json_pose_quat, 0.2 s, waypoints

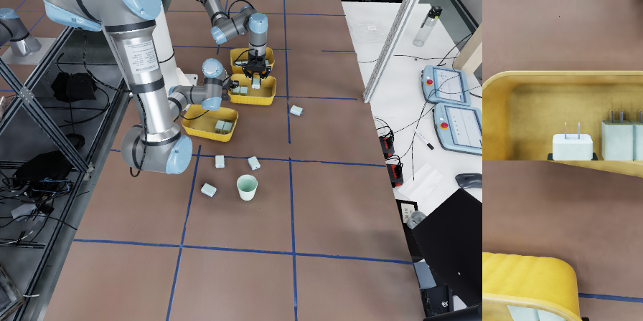R 303 -22 56, 12 56 -82, -99 5 -11, 8. L 439 3 80, 1 0 -100, -100 6 -1, 35. Camera 440 -1126 1017, -4 57 -82, 100 6 -1
{"right": {"position": [0.303, -0.022, 0.056], "rotation": [0.249, -0.669, 0.681, 0.164], "gripper": 0.008}, "left": {"position": [0.439, 0.003, 0.080], "rotation": [0.002, -0.686, 0.728, -0.003], "gripper": 0.035}}

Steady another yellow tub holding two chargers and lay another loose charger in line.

{"right": {"position": [0.303, -0.021, 0.055], "rotation": [0.248, -0.667, 0.682, 0.168], "gripper": 0.000}, "left": {"position": [0.435, 0.006, 0.043], "rotation": [-0.001, -0.686, 0.727, 0.001], "gripper": 0.018}}
